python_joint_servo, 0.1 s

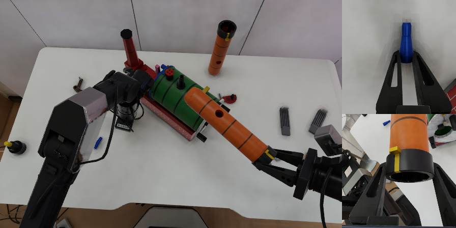R joints 2 81 -33 -3 53 -5, 249 -191 259, 42 81 -42, 64 -59 -49, 54. L joints -24 153 -117 56 9 -104, 414 168 17, 3 16 -99, 98 -20 0, 16. Camera 146 11 729, 39 1 -92, 4 -100 0
right.servo_j([0.030, 1.417, -0.573, -0.049, 0.927, -0.081])
right.gripper.move(0.054)
left.servo_j([-0.427, 2.675, -2.044, 0.981, 0.157, -1.814])
left.gripper.move(0.016)

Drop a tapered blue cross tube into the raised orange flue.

right.gripper.move(0.013)
left.servo_j([-0.427, 2.674, -2.041, 0.977, 0.158, -1.815])
left.gripper.move(0.000)
